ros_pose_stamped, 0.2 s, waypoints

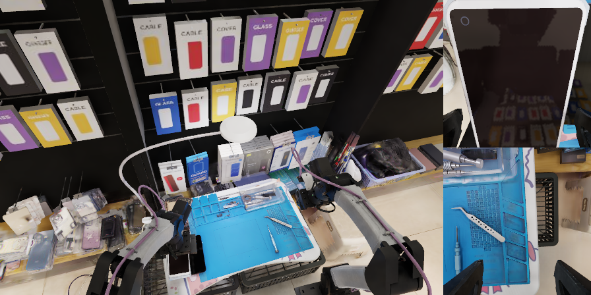R 273 -312 168, 33 1 -94, 0 -100 -1, 54. L 224 184 66, -1 1 -100, -4 -100 -1, 88. Camera -139 99 1000, 66 -14 -74, -21 -98 0
right_pose: {position: {x: 0.2735, y: -0.3122, z: 0.1682}, orientation: {x: -0.986, y: 0.001, z: -0.167, w: 0.004}}
right_gripper: {position: 0.0544}
left_pose: {position: {x: 0.2238, y: 0.1837, z: 0.0661}, orientation: {x: -1.000, y: 0.022, z: 0.004, w: 0.004}}
left_gripper: {position: 0.0882}

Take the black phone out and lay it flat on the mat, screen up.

right_gripper: {position: 0.0542}
left_pose: {position: {x: 0.2248, y: 0.1731, z: 0.0960}, orientation: {x: -0.999, y: 0.032, z: 0.006, w: 0.004}}
left_gripper: {position: 0.0828}
